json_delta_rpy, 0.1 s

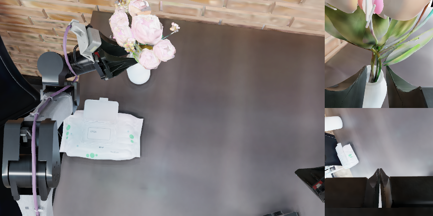R 118 -339 171, 72 18 -67, -54 -46 -71, 0. L 481 -25 149, 7 -99 10, -99 -5 11, 28. Camera 49 -11 1056, 30 -6 -95, -20 -98 0

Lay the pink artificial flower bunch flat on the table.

{"left": {"position": {"x": 0.0, "y": -0.5, "z": -0.1}, "rotation": {"roll": 0.5, "pitch": -0.8, "yaw": -1.4}, "grip": 0.32}}
